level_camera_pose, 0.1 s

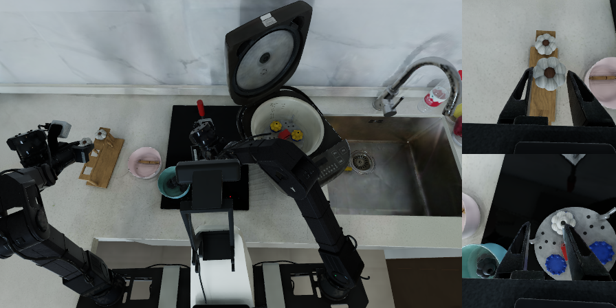R -105 823 373, -35 79 51, 93 22 30, 40. L -472 741 347, 10 69 72, 99 0 -14, 38. Camera 1116, -1 92 39, 100 1 0
R474706343465579551593522530040 L382685337510569572599500486038

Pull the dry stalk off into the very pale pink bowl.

R470705342462580547592532521040 L382679336513570571599494487000
